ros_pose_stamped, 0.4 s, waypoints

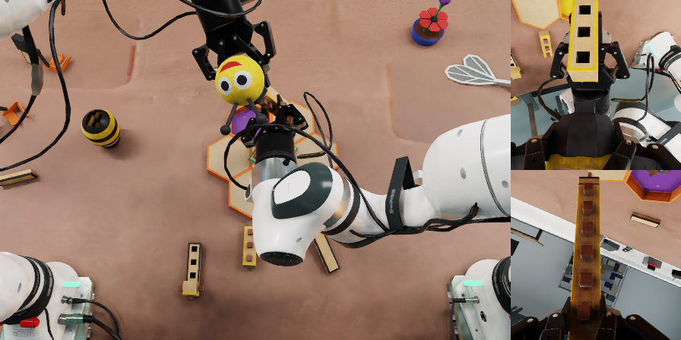R 347 -6 285, 95 2 -30, -14 91 -38, 32. L 304 37 413, -72 -34 -60, 12 -92 38, 63. Camera -89 19 1042, 36 1 -93, 0 -100 -2
right_pose: {position: {x: 0.3472, y: -0.0061, z: 0.2849}, orientation: {x: -0.175, y: 0.786, z: -0.115, w: 0.582}}
right_gripper: {position: 0.0324}
left_pose: {position: {x: 0.3037, y: 0.0367, z: 0.4134}, orientation: {x: 0.895, y: -0.022, z: -0.398, w: 0.201}}
left_gripper: {position: 0.0630}

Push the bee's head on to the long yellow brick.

right_pose: {position: {x: 0.3458, y: -0.0092, z: 0.2829}, orientation: {x: -0.178, y: 0.786, z: -0.114, w: 0.581}}
right_gripper: {position: 0.0000}
left_pose: {position: {x: 0.3195, y: 0.0332, z: 0.4029}, orientation: {x: 0.901, y: -0.015, z: -0.390, w: 0.191}}
left_gripper: {position: 0.0233}
